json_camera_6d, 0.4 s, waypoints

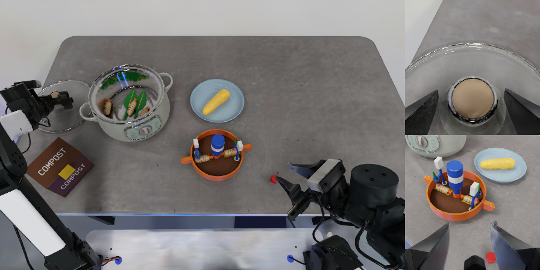R 191 88 551, -54 -28 79, 76 -58 31, 40. L -519 -134 857, -11 -44 89, 99 -13 5, 69. Camera 739, 0 -47 -88
{"right": {"position": [0.191, 0.088, 0.551], "rotation": [-0.369, -0.768, -0.524, 0.757, -0.575, 0.309], "gripper": 0.040}, "left": {"position": [-0.519, -0.134, 0.857], "rotation": [-0.094, -0.890, -0.446, 0.990, -0.132, 0.053], "gripper": 0.069}}

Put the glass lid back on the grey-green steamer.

{"right": {"position": [0.191, 0.089, 0.551], "rotation": [-0.369, -0.768, -0.524, 0.757, -0.575, 0.309], "gripper": 0.054}, "left": {"position": [-0.518, -0.133, 0.858], "rotation": [-0.089, -0.892, -0.443, 0.991, -0.126, 0.054], "gripper": 0.029}}
